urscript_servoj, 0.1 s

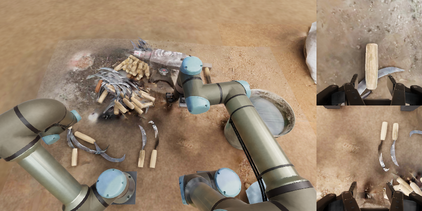R joints 98 -107 116 -105 -87 10, 363 -52 464, 10 7 -99, 1 100 7, 58. L joints 131 -48 111 -171 -100 -194, 419 734 114, 34 7 -94, 77 -59 24, 58. Camera -87 48 1197, 52 0 -86, -1 -100 0
servoj([1.7067, -1.8760, 2.0237, -1.8307, -1.5270, 0.1677]) # right
rq_move(86) # right
servoj([2.2887, -0.8352, 1.9365, -2.9872, -1.7444, -3.3835]) # left
rq_move(85) # left

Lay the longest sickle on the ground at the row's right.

rq_move(85) # right
servoj([2.2842, -0.7999, 1.9195, -3.0052, -1.7435, -3.3861]) # left
